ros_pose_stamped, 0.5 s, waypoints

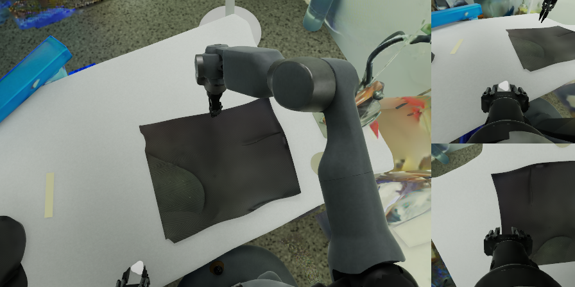R 587 -219 62, 1 6 -100, -94 33 1, 41. L 245 212 14, 57 -23 -79, -37 -93 1, 45. Camera 159 -12 1159, 28 -14 -95, -45 -89 0
right_pose: {position: {x: 0.5872, y: -0.2186, z: 0.0617}, orientation: {x: -0.577, y: 0.816, z: 0.023, w: 0.020}}
right_gripper: {position: 0.0414}
left_pose: {position: {x: 0.2445, y: 0.2118, z: 0.0136}, orientation: {x: 0.928, y: -0.178, z: 0.320, w: 0.065}}
left_gripper: {position: 0.0446}

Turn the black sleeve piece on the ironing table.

right_pose: {position: {x: 0.6019, y: -0.2149, z: 0.0582}, orientation: {x: -0.609, y: 0.793, z: 0.018, w: 0.020}}
right_gripper: {position: 0.0402}
left_pose: {position: {x: 0.2441, y: 0.2132, z: 0.0130}, orientation: {x: 0.928, y: -0.179, z: 0.321, w: 0.060}}
left_gripper: {position: 0.0520}
